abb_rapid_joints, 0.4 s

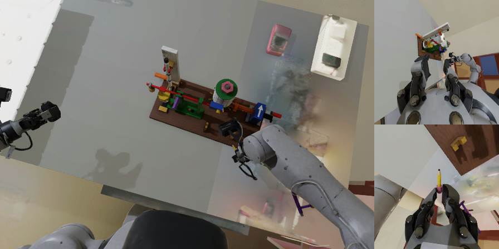R joints 38 -51 -35 -105 28 12 70, 370 -158 120, -7 8 -99, 68 -72 -11, 12. L joints -14 33 7 -107 -61 -18 -55, 335 439 304, 74 -63 -24, -14 -49 86, 32. Camera 242 4 1031, 21 6 -98, 26 -97 0
T_ROB_R: MoveAbsJ [38.4,-50.7,-34.8,-105.2,27.7,11.5,70.2], vmax, fine, tool0;
T_ROB_R: g_MoveTo 11.6;
T_ROB_L: MoveAbsJ [-13.6,33.3,6.7,-107.3,-61.3,-18.2,-55.2], vmax, fine, tool0;
T_ROB_L: g_MoveTo 31.9;

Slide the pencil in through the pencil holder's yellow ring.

T_ROB_R: MoveAbsJ [37.6,-54.7,-30.5,-102.2,37.7,28.4,67.2], vmax, fine, tool0;
T_ROB_R: g_MoveTo 0.0;
T_ROB_L: g_MoveTo 32.0;
